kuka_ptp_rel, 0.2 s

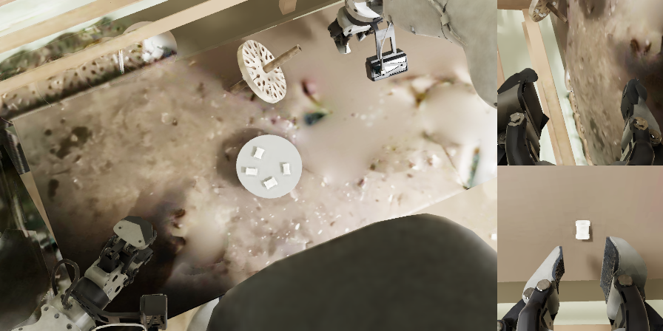R joints 23 -70 -74 -58 -114 -7 -48, 520 -322 41, 0 0 -100, 6 100 0, 35. L joints 107 -8 -68 -125 123 7 13, 295 165 127, 46 -78 -43, -39 26 -89, 74. Camera 193 21 981, 17 -7 -98, -37 -93 0

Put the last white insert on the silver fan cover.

R: PTP_REL {A1 -0.25, A2 0.01, A3 0.01, A4 0.25, A5 -0.03, A6 0.08, A7 0.03}
R: GRIP(36.1)
L: GRIP(74.2)
